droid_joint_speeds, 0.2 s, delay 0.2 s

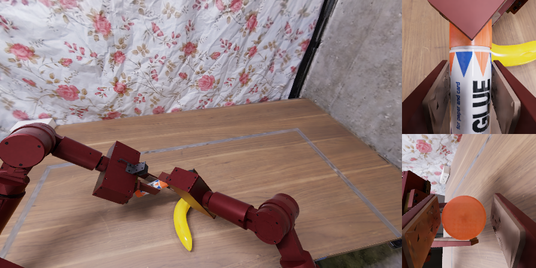R joints 152 -104 -112 -82 33 57 47, 591 91 114, 57 75 -32, 5 -42 -91, 37. L joints 9 86 -58 -84 -67 92 31, 587 129 101, 8 -71 -70, -99 -11 0, 26. Base. Camera 272 -1 553, 77 0 -64, 0 -100 0

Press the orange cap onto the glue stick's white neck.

[0.00, 0.04, 0.04, -0.13, 0.05, 0.12, 0.00, 0.30, 0.00, 0.00, 0.00, 0.00, 0.00, 0.00, 0.00, 1.00, 0.000, 0.000, 0.00]
